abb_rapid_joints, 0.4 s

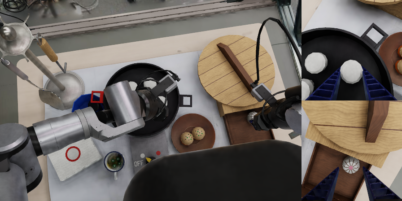R joints 4 -50 9 -105 -47 68 -100, 271 -362 75, 23 11 -97, 43 -90 0, 55. L joints -58 30 -77 -86 -136 -45 -110, 368 -47 85, 25 -43 -87, -86 -51 0, 45. Camera 140 26 967, 26 -4 -96, -16 -99 0
T_ROB_R: MoveAbsJ [3.9,-49.8,9.2,-105.4,-47.2,67.8,-100.0], vmax, fine, tool0;
T_ROB_R: g_MoveTo 55.3;
T_ROB_L: MoveAbsJ [-57.9,29.9,-77.2,-85.6,-135.7,-45.0,-110.2], vmax, fine, tool0;
T_ROB_L: g_MoveTo 44.6;

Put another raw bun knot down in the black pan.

T_ROB_R: MoveAbsJ [2.0,-47.4,11.4,-99.9,-45.8,65.1,-102.0], vmax, fine, tool0;
T_ROB_R: g_MoveTo 15.7;
T_ROB_L: MoveAbsJ [-57.6,29.4,-77.4,-84.3,-135.7,-44.2,-109.7], vmax, fine, tool0;
T_ROB_L: g_MoveTo 55.6;
